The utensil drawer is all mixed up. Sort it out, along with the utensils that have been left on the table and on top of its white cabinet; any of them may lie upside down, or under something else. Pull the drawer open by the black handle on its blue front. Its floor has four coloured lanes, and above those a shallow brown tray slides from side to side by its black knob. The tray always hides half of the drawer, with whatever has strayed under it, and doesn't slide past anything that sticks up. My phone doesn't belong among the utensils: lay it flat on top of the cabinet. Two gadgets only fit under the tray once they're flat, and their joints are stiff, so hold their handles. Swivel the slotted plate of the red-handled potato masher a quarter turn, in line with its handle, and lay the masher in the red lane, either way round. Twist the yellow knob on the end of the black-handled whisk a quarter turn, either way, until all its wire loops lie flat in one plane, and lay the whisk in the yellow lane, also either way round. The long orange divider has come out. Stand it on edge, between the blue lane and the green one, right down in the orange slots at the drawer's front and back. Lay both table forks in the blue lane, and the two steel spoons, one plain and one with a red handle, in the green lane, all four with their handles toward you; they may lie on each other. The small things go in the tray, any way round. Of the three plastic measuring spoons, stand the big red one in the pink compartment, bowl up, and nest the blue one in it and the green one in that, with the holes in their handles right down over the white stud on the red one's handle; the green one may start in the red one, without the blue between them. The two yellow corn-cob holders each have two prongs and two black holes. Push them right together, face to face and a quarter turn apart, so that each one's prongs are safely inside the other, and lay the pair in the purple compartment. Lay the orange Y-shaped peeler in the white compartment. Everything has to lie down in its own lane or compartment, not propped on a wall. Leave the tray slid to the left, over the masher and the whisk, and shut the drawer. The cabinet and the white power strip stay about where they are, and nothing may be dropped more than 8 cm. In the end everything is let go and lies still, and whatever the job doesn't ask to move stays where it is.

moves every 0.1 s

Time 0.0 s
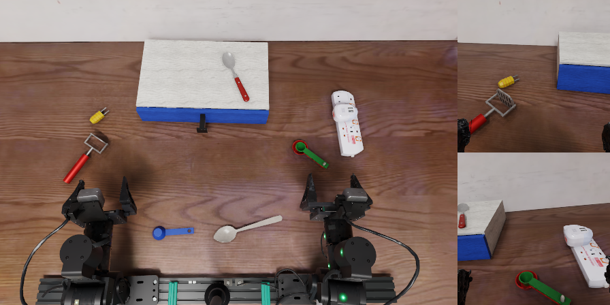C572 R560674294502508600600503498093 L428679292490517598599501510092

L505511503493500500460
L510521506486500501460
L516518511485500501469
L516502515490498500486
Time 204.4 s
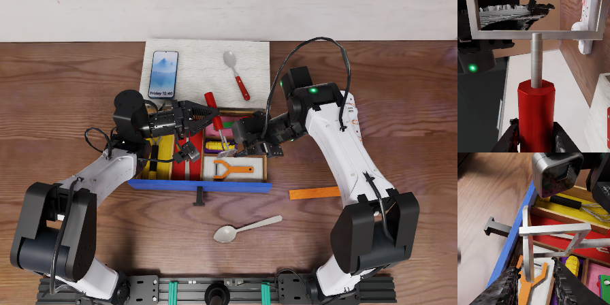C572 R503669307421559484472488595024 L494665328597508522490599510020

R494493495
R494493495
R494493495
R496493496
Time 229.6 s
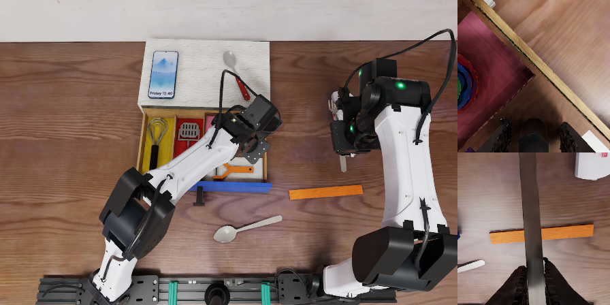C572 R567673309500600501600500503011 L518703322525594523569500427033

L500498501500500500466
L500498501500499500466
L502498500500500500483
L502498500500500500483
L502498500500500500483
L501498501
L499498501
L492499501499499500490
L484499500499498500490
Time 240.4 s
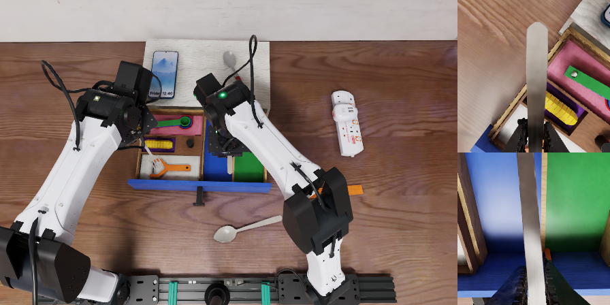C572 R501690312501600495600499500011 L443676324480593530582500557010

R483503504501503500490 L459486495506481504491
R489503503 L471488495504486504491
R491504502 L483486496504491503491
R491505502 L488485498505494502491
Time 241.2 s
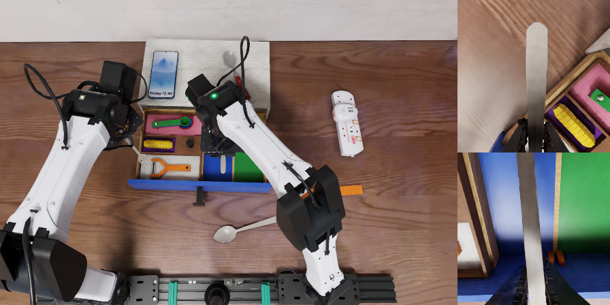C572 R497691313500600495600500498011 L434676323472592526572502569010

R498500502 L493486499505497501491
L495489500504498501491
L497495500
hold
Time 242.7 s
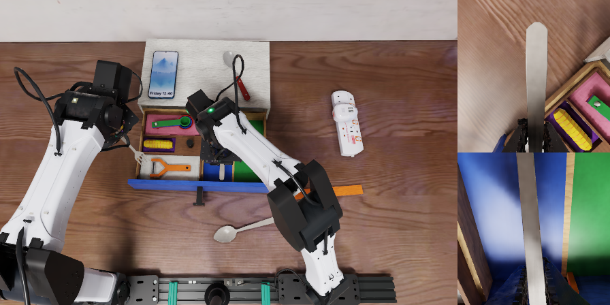C572 R497704311501600495600499496011 L432672322470591530570500571010

R508514497505501498490
R507513499505500499490
R506512499505500499490
R507511499504500499490
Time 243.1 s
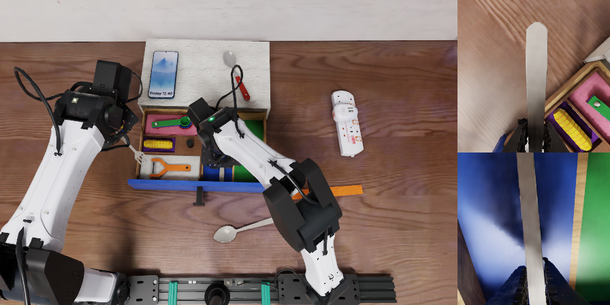C572 R496711312500600499600500495011 L432672322470591530570500571010

R506509499504500499490
R506508500504500499490
R506505500503500499490
R506503499
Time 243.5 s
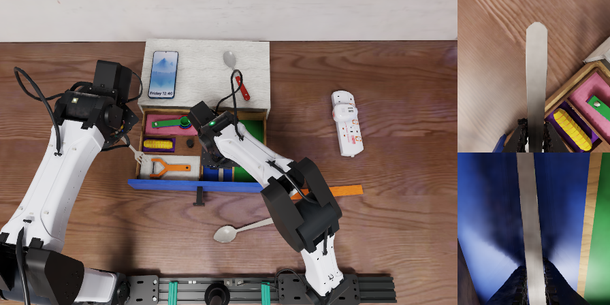C572 R496714313499600502600501496011 L432672322470591530570500571010

R506501498
R507501498
R507501498
R507501498
R507501498
R506500498
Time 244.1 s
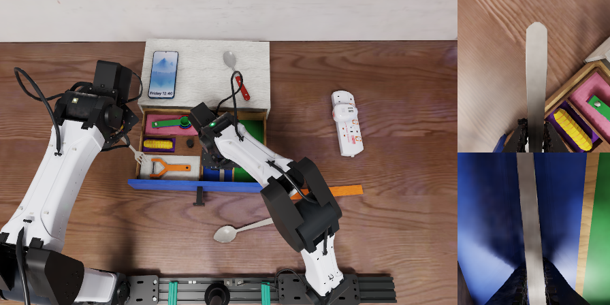C572 R496715313500600502600500495011 L432672322470591530570500571010

R504498499
R504498499
R504498500
R502498500
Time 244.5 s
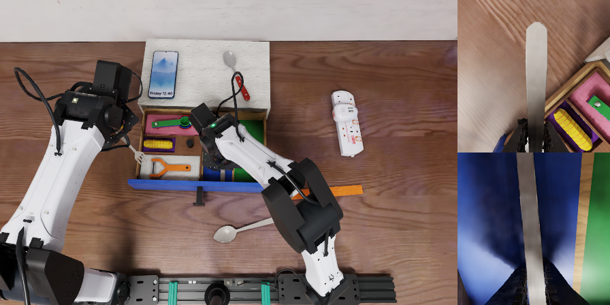C572 R497715312500600503600500495011 L432672322470591530570500571010

R501498501
R501498501
R501498500
R501498500
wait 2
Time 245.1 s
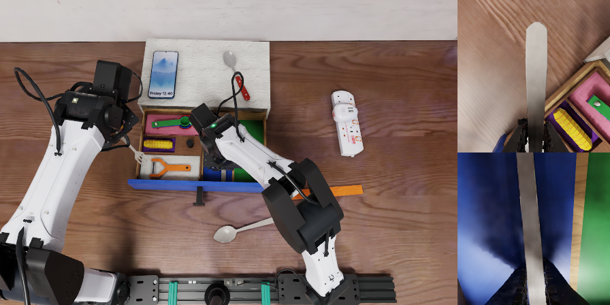C572 R498714312501600504600499495011 L432672322470591530570500571010

hold
hold
hold
R499499501
hold
R499499501
R499499500
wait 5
R499498501501500501514 L511492484504512499491
R498495501501500501514 L522485468508523499491
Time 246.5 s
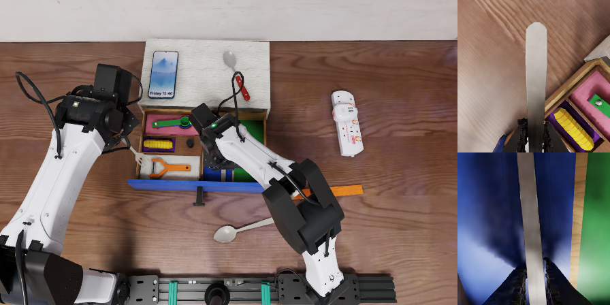C572 R498714313501600504600499495013 L432673322471591531571499570010

R497488504503500503511 L536480468516535497491
R495483506504500504500 L548478481524543496491
R492475509505500504500 L555487488525548497491
R490469512506500505500 L558496488523551499491
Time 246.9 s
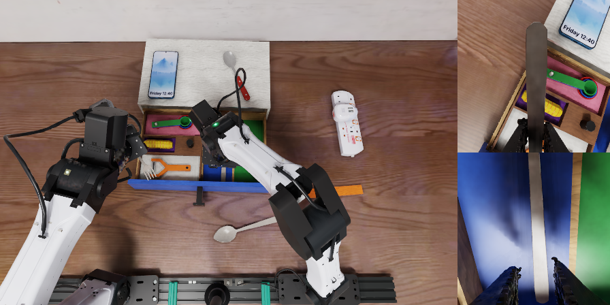C572 R497709313498600507600502495024 L445667316496575566592477532010

R491463511504501503500 L562501489522553499491
R493458509502500502500 L565505489522554499491
R496457505499502503500 L569502487523555498491
R498460503497504504500 L570498483525555497491
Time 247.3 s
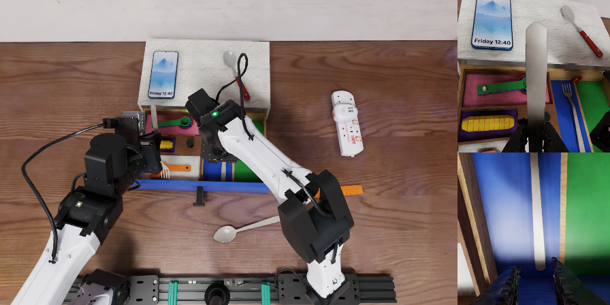C572 R497698313499600506600501495024 L460668316529556578595472485010

R496464506493509512500 L570490480527556496491
R494467511490515519500 L569486477528556495491
R498465511483524526500 L567485477529555495491
R498463507476529531500 L564485475529553495491
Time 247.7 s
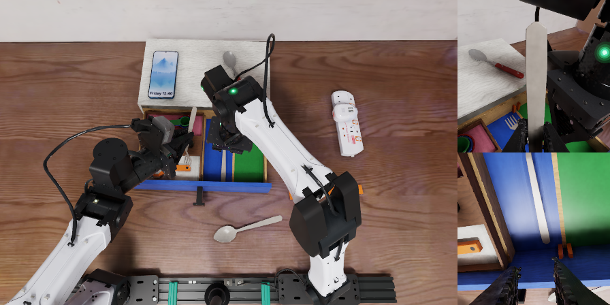C572 R500684314484599494596514478024 L482660315574522563567485427010

R498454500472532536500 L553480475530546496491
R496446497470533539500 L544474476531540497491
R495445495468534540500 L531474480525529498491
R493442496468535541500 L523474484520522498491
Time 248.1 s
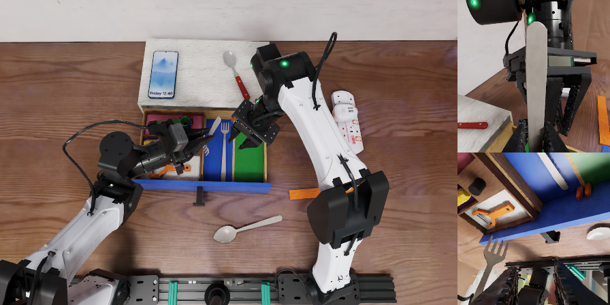C572 R505670312448582477573529438024 L492655312592503539538507408010

R491444494467534538500 L516480488514514499491
R491447490465533536500 L512487491508510500491
R487466493469526529500 L510491494505506500491
R485483501474520523500 L509491496505505500491
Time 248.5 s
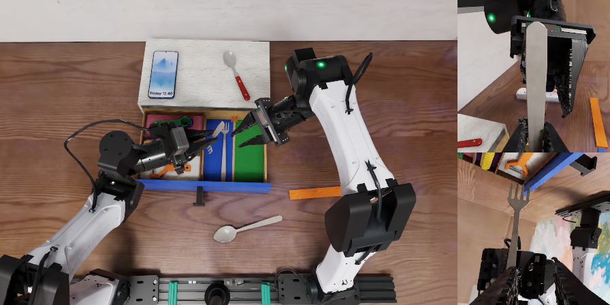C572 R504658309422558478543525413024 L494653310595501533532512406010

R485495507483513516500 L508491497504504500491
R488501509489508511500 L508491498504504500491
R492499506493505508500 L506492498503503500491
R494498503495503506500 L503496499
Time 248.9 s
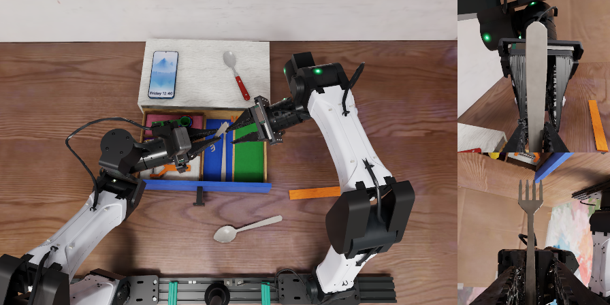C572 R501659312414547481531519407024 L496650309595500530529516406010

R496498502496502504500
R497497501497501504500
R497497501498501504500
R497497502498501504500
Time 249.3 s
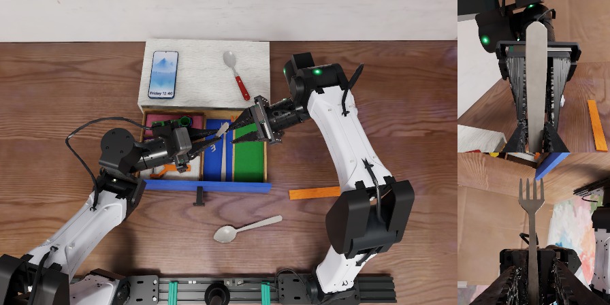C572 R501658312413545481530518406024 L496650309596500529529516406010

R498498501498501503500
hold
hold
hold
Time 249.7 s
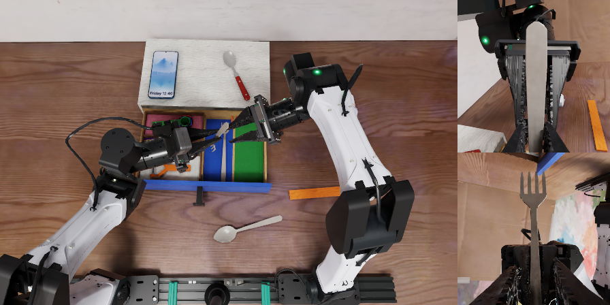C572 R500657312412543481529518406024 L496650309596500529529516406010

R500502501
R500502501
R500502500
R500502500
R500502500
hold
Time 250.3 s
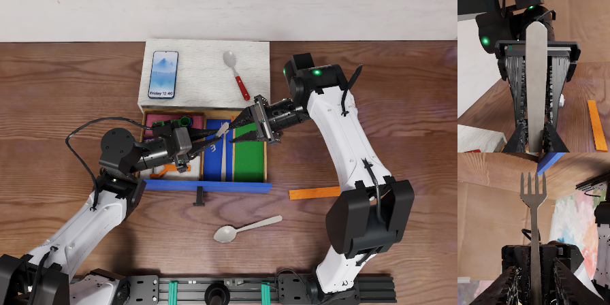C572 R500658312412543481529518406024 L496650309596500529529516406010

hold
R494506495499498500508
R488510490497497500508
R483511490497498501500
R477509490497498502500
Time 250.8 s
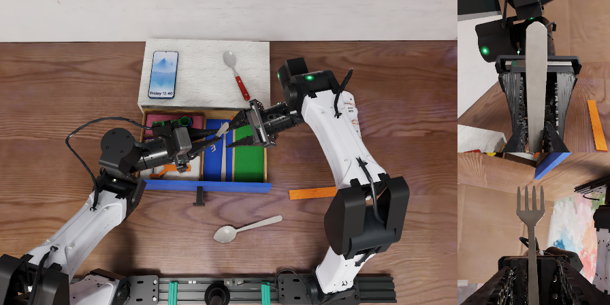C572 R497662311412542479530517406031 L496650309596500529529516406010

R478503493497499502500
R481498496498501502500
R487495498
R491494496497501501500
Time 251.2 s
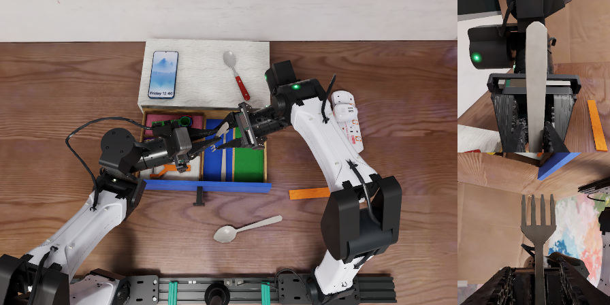C572 R492665311411541480529517406031 L496650309596500529529516406010

R494493496
R496494496
R496494496
R497494496
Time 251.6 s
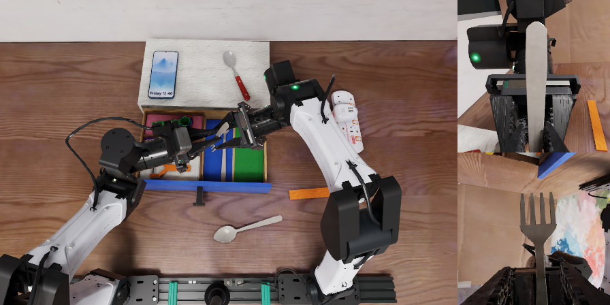C572 R492664311411540480528515405031 L496650309596500529529516406010

R497494496
R497494497
R498495497
R499497499
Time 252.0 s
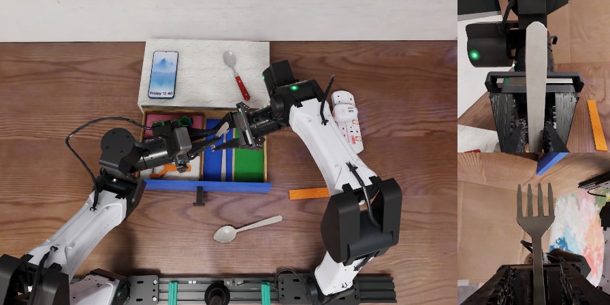C572 R491663310411540479529516406031 L496650309596500529529516406010

hold
hold
hold
R500500500500500500469
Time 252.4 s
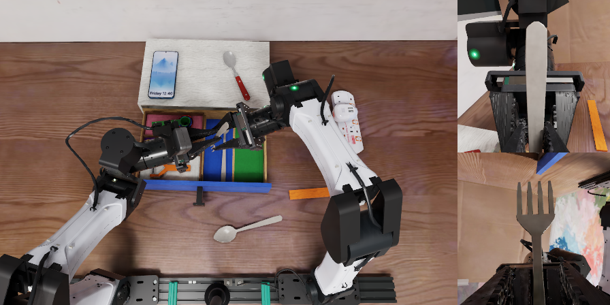C572 R491663310411540479529516406020 L496650309596500529529516406010

R500500500501500500469
R500500500501500500491
R500500500501500500494
R500500501501500500494
R500500500501500500494
hold
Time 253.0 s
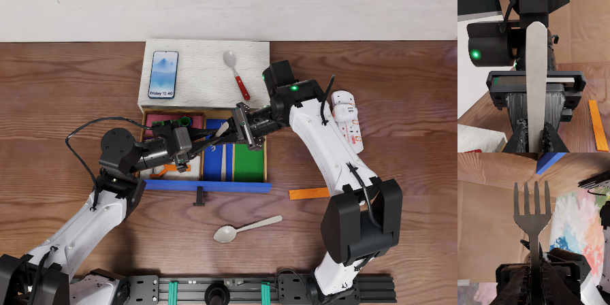C572 R491663310411540479529516406007 L496650309596500529529516406010

hold
hold
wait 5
L500496498501500499515
L499491496503500499515
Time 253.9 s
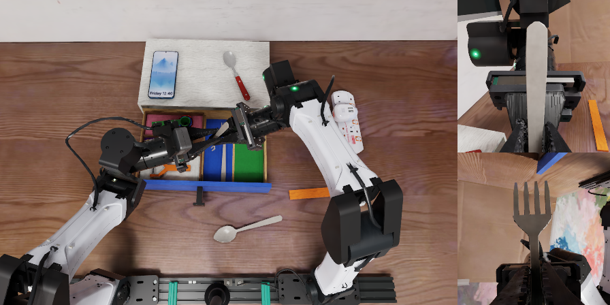C572 R491663310411540479529516406007 L496650309596500529529516406012

R501500502501500500494 L495489494504500499512
R502501504502500500494 L490487493505500499500
R504505509507499497494 L478483492508498499500
R507508513512497493494 L469483491509496499500
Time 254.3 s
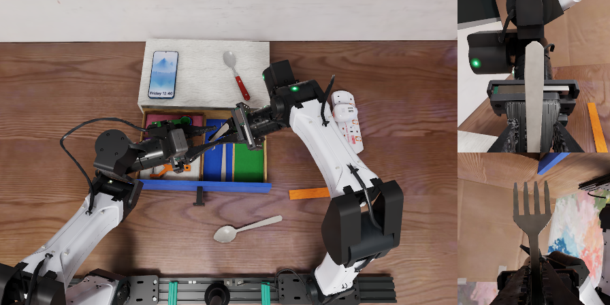C572 R491663311411541480530520407007 L493646308596497529529520406023

R509517513517492483494 L458487499507488502500
R511525513522488475494 L454493504504483504500
R510536515530483467494 L450514517491474508500
R510543516536479461494 L447534529480467512500
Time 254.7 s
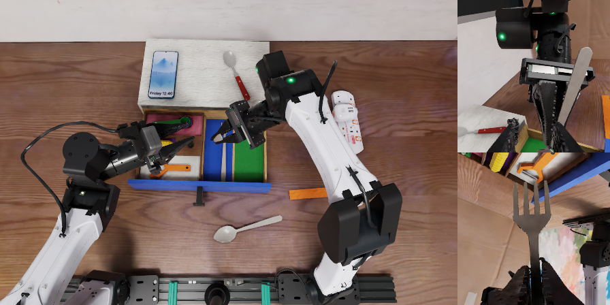C572 R492665312425564483548534419007 L480647309589507545544511411023

R512546520540477456494 L440545535472460515500
R515548523542477454494 L433541538471456519500
R518551529543477452494 L426534537472454522500
R523554528541477450494 L422534535471453524500
